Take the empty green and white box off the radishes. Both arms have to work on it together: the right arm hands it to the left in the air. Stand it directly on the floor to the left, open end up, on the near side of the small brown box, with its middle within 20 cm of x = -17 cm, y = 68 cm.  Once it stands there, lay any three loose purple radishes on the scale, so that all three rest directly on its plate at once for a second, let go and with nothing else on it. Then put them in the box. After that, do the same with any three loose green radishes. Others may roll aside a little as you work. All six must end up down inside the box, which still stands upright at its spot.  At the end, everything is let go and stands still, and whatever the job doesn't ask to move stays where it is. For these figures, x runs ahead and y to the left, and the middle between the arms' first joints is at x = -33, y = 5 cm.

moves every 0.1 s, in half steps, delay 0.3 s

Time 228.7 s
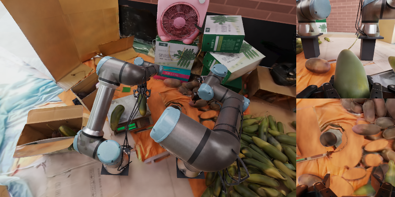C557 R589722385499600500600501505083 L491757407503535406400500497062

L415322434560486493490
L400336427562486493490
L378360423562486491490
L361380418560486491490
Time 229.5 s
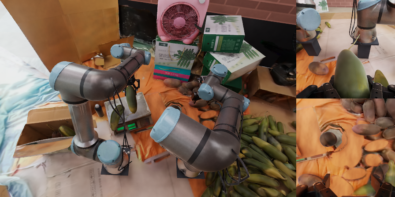C557 R589722385499600500600501505083 L471716393513570430401509490062

L307444408554488494490
L304446407554488494490
L304446407554488494490
L302446407556488494490
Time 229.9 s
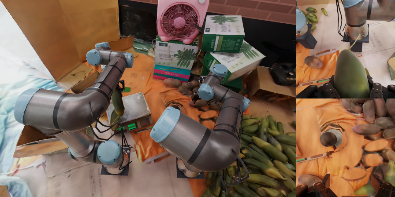C557 R589722385499600500600501505083 L450707383519584449402514487062

L302446407556488496490
L302446407556488496490
L302446407554488496490
L302448407552488496490
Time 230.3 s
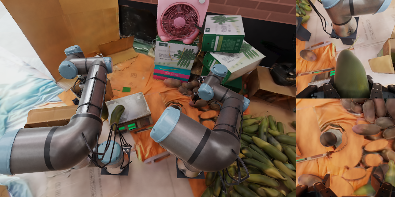C557 R589722385499600500600501505083 L426701372524592470403521486062

L303456409548488494490
L299462413544490497490
L297478417538490497490
L293492421530492498490
